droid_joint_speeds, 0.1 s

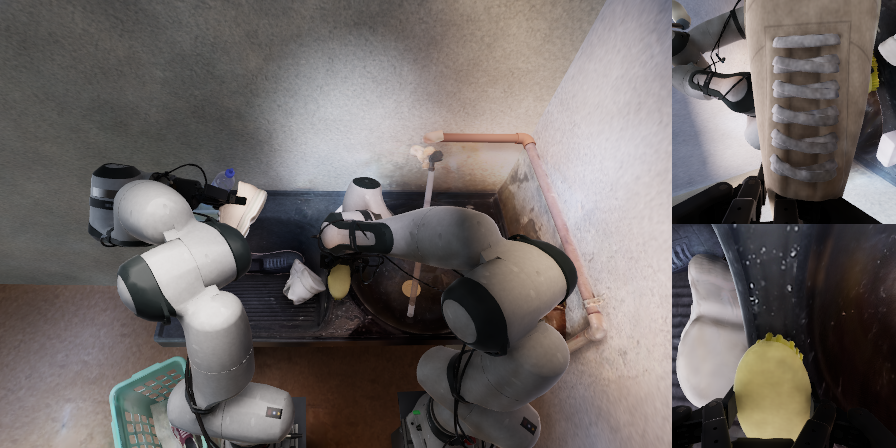R joints -40 6 67 -137 15 130 21, 381 12 27, -25 20 -95, -11 -98 -18, 64. L joints -10 23 49 -104 -70 47 -116, 477 257 291, -16 -98 -10, 31 4 -95, 11. Camera -132 36 1102, 55 -2 -84, -5 -100 -1

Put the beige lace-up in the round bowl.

[0.10, 0.09, -0.08, 0.00, -0.14, 0.06, 0.11, 0.73, -0.03, 0.00, -0.01, 0.19, 0.15, 0.01, 0.16, 1.00]
